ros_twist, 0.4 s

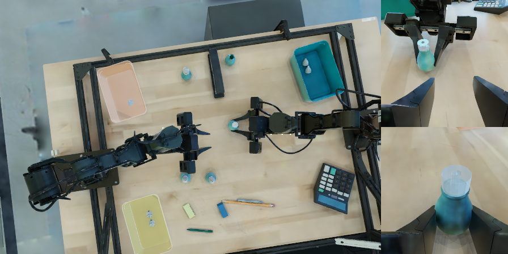R 77 -31 25, 17 87 -47, 98 -19 0, 28. L 37 81 96, -7 -88 -48, -100 9 -2, 37. Camera 34 131 1009, 6 -1 -100, -15 -99 0

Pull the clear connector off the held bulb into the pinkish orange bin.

right_twist: {linear: {x: 0.000, y: 0.000, z: 0.000}, angular: {x: 0.00, y: 0.00, z: 0.00}}
right_gripper: {position: 0.015}
left_twist: {linear: {x: 0.063, y: -0.121, z: -0.026}, angular: {x: -0.21, y: -0.01, z: 0.45}}
left_gripper: {position: 0.038}
